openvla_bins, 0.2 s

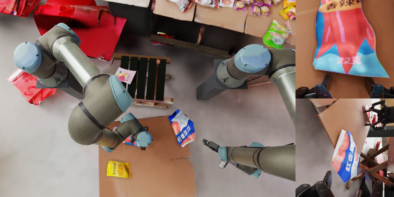R 357 271 1167, -74 -38 56, -40 -42 -81, 64. L -19 259 1226, -1 18 98, 13 -97 18, 65. Camera 1426, 1 -18 -98

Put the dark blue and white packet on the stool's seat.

128 128 128 128 128 128 186 120 127 128 128 128 128 191
